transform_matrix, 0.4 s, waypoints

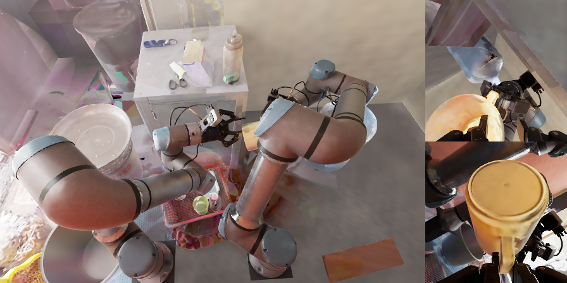R 419 -215 508, -48 88 -6, 40 28 87, 15. L 401 -148 541, 28 -94 -18, 80 12 59, 40. Camera -101 -24 1202, 55 -1 -83, -5 -100 -2
right matrix: -0.783 0.401 -0.476 0.419 -0.390 0.280 0.877 -0.215 0.485 0.872 -0.063 0.508; gripper: 0.015
left matrix: 0.529 0.801 0.279 0.401 0.311 0.122 -0.943 -0.148 -0.789 0.586 -0.184 0.541; gripper: 0.040

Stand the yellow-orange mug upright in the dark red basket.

right matrix: -0.783 0.401 -0.476 0.420 -0.390 0.280 0.877 -0.215 0.485 0.872 -0.063 0.508; gripper: 0.000
left matrix: 0.529 0.802 0.278 0.400 0.310 0.123 -0.943 -0.160 -0.790 0.585 -0.183 0.545; gripper: 0.000
